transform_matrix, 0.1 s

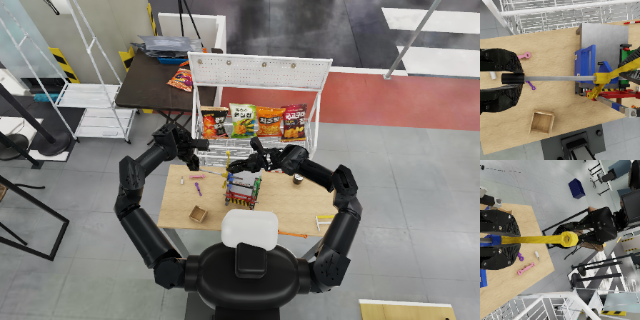R 518 79 265, 4 87 -48, 93 -20 -30, 10. L 539 242 222, -10 -24 -97, -98 21 5, 18. Camera -125 42 1408, 52 -1 -85, 2 -100 3
right matrix: 0.359 0.933 0.037 0.518 0.441 -0.204 0.874 0.079 0.823 -0.298 -0.484 0.265; gripper: 0.010
left matrix: -0.189 -0.977 -0.098 0.539 -0.948 0.207 -0.243 0.242 0.258 0.048 -0.965 0.222; gripper: 0.018

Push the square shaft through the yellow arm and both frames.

right matrix: 0.358 0.933 0.036 0.518 0.441 -0.203 0.874 0.079 0.823 -0.297 -0.484 0.265; gripper: 0.000
left matrix: -0.192 -0.977 -0.096 0.537 -0.946 0.211 -0.246 0.234 0.260 0.044 -0.965 0.223; gripper: 0.000
